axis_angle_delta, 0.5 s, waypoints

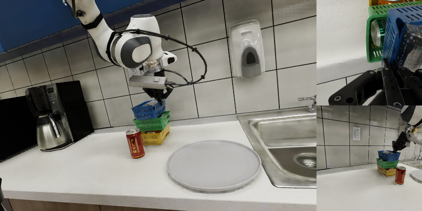R 636 -30 172, 47 16 -87, 6 98 21, 7. Camera -39 -269 287, 92 34 -17, 31 -93 -20

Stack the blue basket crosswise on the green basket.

position: 0.3 0.1 0.0; rotation: -0.31 -0.93 -0.19 0.5; gripper: 0.2
